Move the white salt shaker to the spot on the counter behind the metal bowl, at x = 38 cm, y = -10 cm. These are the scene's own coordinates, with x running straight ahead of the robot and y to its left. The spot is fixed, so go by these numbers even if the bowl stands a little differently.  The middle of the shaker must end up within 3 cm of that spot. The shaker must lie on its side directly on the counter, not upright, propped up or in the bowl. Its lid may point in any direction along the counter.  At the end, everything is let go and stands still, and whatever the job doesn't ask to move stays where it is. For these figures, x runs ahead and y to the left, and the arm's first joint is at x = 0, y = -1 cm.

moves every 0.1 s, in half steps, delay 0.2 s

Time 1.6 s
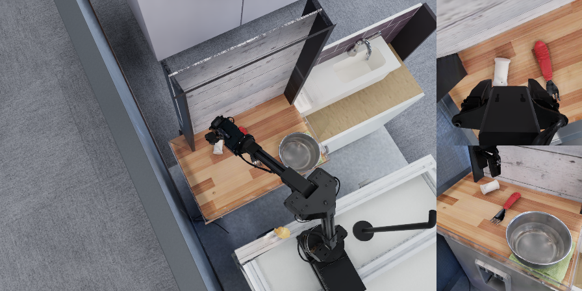C575 R498750322501600507400501497051

R490520505494508500500
R494516504494506500500
R497516501496506501500
R500516500496508501500
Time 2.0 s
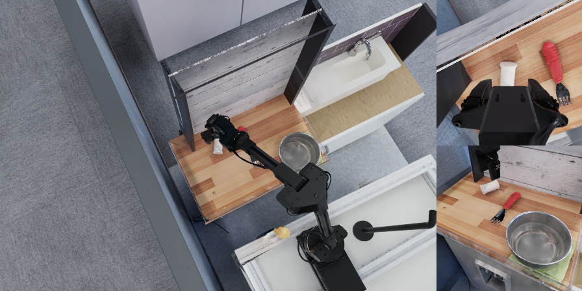C575 R495753324500600503400500501051

R500518500496508501500
R501516503497506501500
R502510501
hold
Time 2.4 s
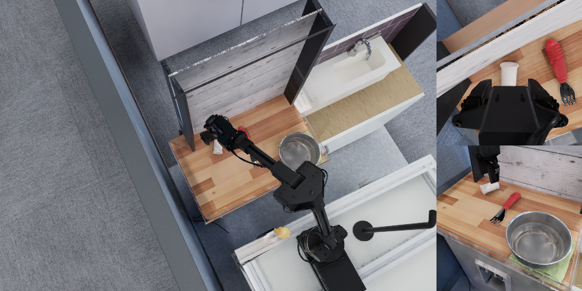C575 R495756323501600501400501504051

hold
hold
hold
hold
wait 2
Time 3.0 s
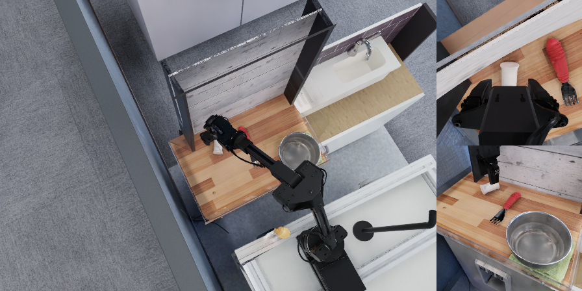C575 R495756323501600500400501505051

R499520496
R501540492
R501546490
R505544491
R502530494
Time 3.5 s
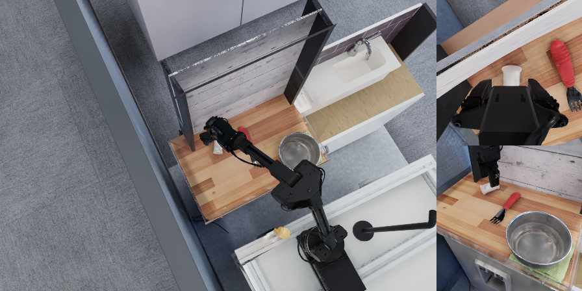C575 R495761323499600501400499506051

R501520496
R499512496499498497460
R499504496498498499460
R501502496498498499462
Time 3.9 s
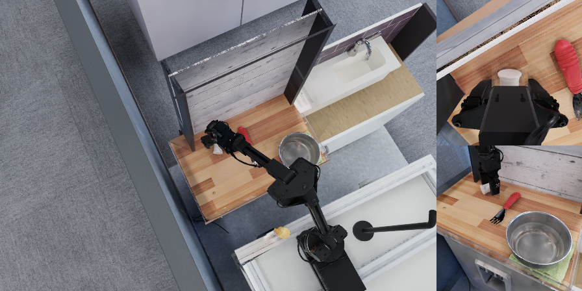C575 R495766323500600501400500506038

R499500497500498500475
R499500497500500500475
R499500497501500498475
R498482499
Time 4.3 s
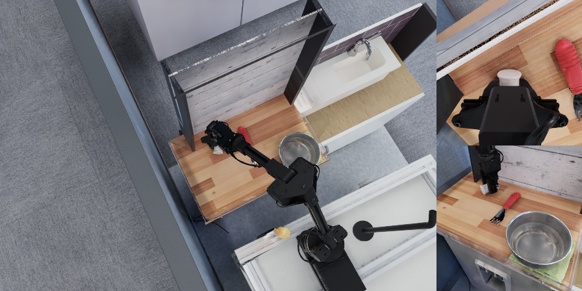C575 R495766323500600501400500507025

R499464497
R504440501
R509422505
R507444505
R504472508
R503490503
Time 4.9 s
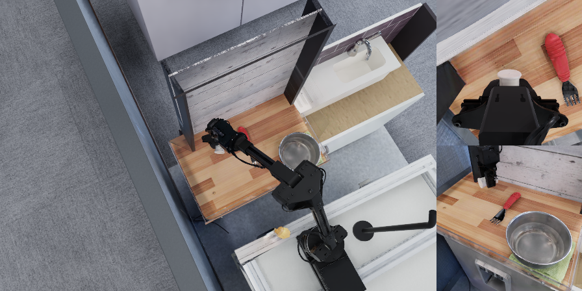C575 R496757322501600500400501507025

R503494503
R502496501
R504494501
R501496503
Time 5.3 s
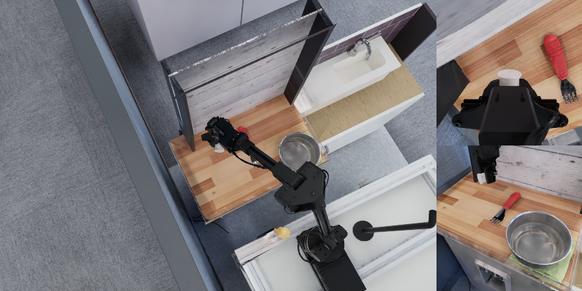C575 R496756322501600500400501507025

R501498503
hold
hold
R520492509
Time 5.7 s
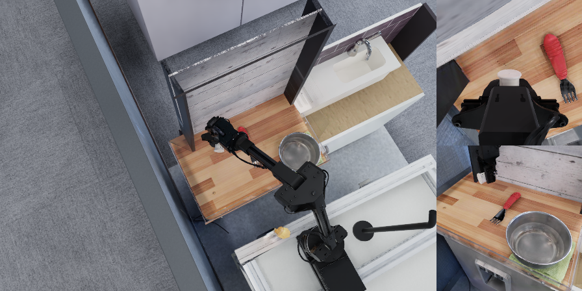C575 R496756322501600500400501507025

R536486517
R556484528
R567486532
R570492531
R570494531
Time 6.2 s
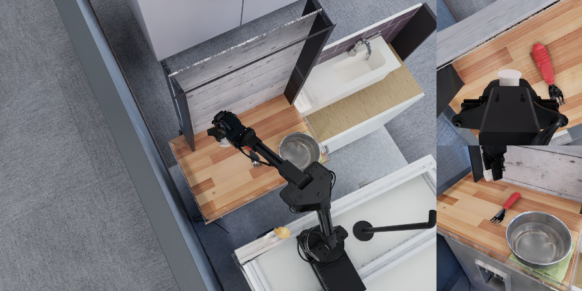C575 R503753326500600502400500505025

R570498531
R570500531
R569502533
R565502532
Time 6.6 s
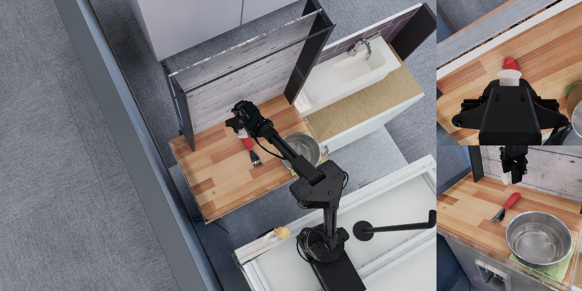C575 R516752332502600501400501504025

R568506531
R568510531
R566516530
R566520530
